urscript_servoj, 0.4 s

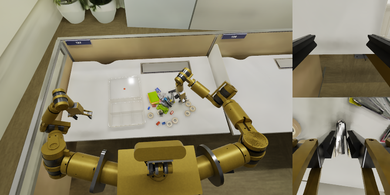R joints -26 75 37 -56 37 105 -69, 516 -288 39, 10 -25 -96, 93 37 0, 24. L joints 34 49 -62 -113 -77 134 -69, 348 483 155, -1 -2 -100, 0 -100 2, 91. Camera -86 43 1266, 46 -2 -89, -5 -100 -1
servoj([-0.4522, 1.3105, 0.6467, -0.9801, 0.6442, 1.8277, -1.2093]) # right
rq_move(188) # right
servoj([0.5936, 0.8515, -1.0900, -1.9781, -1.3515, 2.3385, -1.1963]) # left
rq_move(0) # left

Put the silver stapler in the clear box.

servoj([-0.4313, 1.3049, 0.6533, -0.9937, 0.6567, 1.8575, -1.2064]) # right
rq_move(255) # right
